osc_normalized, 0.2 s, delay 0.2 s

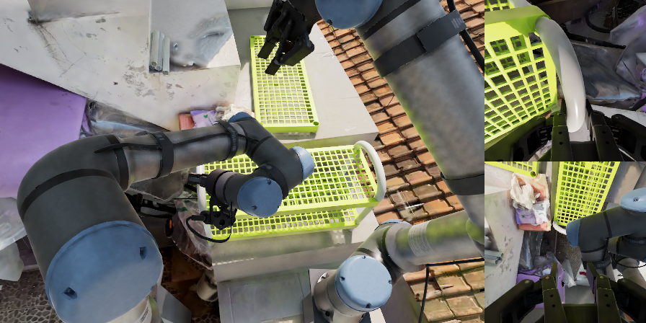R 325 -65 676, -5 45 -89, -95 -31 -10, 41. L 257 102 339, 53 53 -66, -18 83 52, 24. Camera -153 -29 1019, 57 2 -82, 3 -100 0

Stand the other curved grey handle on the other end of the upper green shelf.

[0.000, 0.000, 0.000, 0.000, 0.000, 0.000, 0.08, 0.000, 0.000, -0.011, 0.000, 0.000, 0.000, 1.00]
